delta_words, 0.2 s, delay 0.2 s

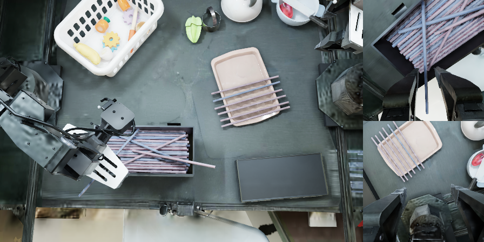R 273 560 302, -34 94 10, 28 0 96, 62. L -182 648 52, 6 100 7, 80 -1 -60, 21. Camera 838, -3 98 21, 100 3 0

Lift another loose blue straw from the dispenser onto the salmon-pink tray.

R right 0 tipaway 0 L down 5 away 1 tipaway 0 open 1
